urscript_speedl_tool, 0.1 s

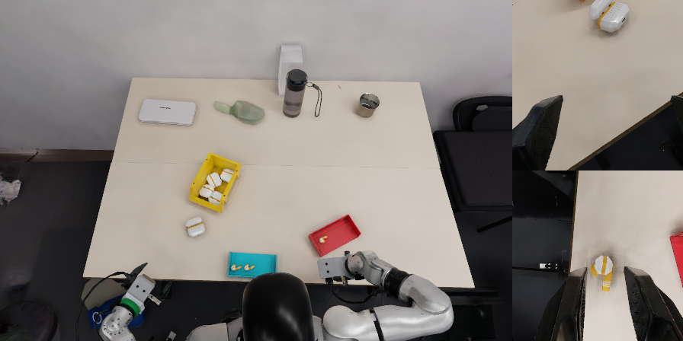R 227 971 118, -29 96 -4, -9 1 100, 27. L -289 924 109, 36 53 77, 82 22 -53, 82. Camera 998, 0 90 43, 100 1 0

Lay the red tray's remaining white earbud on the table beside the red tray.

speedl(in_tool([0.036, 0.211, -0.112, 0.02, 0.26, -0.85]), a=5) # right
rq_move(172) # right
speedl(in_tool([0.000, 0.000, 0.000, 0.00, 0.00, 0.00]), a=5) # left
rq_move(0) # left
